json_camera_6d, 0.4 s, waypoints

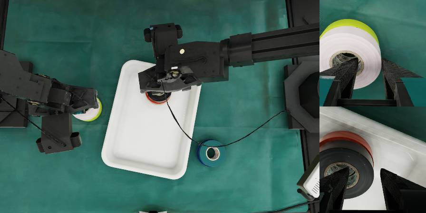R 23 -53 653, -3 16 99, 99 -13 5, 35. L -229 2 638, -3 16 99, -99 15 -6, 25. Camera 676, 3 -16 -99
{"right": {"position": [0.023, -0.053, 0.653], "rotation": [-0.140, -0.978, 0.154, 0.990, -0.134, 0.049], "gripper": 0.035}, "left": {"position": [-0.229, 0.002, 0.638], "rotation": [0.154, 0.976, -0.157, -0.988, 0.146, -0.057], "gripper": 0.025}}

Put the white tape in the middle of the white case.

{"right": {"position": [0.023, -0.053, 0.649], "rotation": [-0.140, -0.978, 0.154, 0.990, -0.133, 0.052], "gripper": 0.036}, "left": {"position": [-0.224, -0.001, 0.616], "rotation": [0.153, 0.975, -0.158, -0.988, 0.148, -0.048], "gripper": 0.010}}
